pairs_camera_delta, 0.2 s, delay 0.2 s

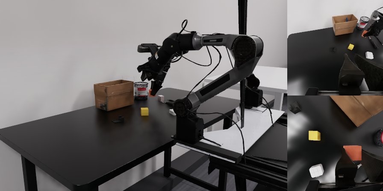R 48 -15 1381, -38 91 17, -11 -23 97, 32. L 11 -76 1058, -43 50 76, 83 -13 55, 24. Camera 392, 1 -97 -24

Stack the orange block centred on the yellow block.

R: position x=+2 y=-6 z=-1 rotation rx=+0.0 ry=+0.4 rz=+0.1 grip=-32 | L: position x=+0 y=+0 z=+0 grip=+1
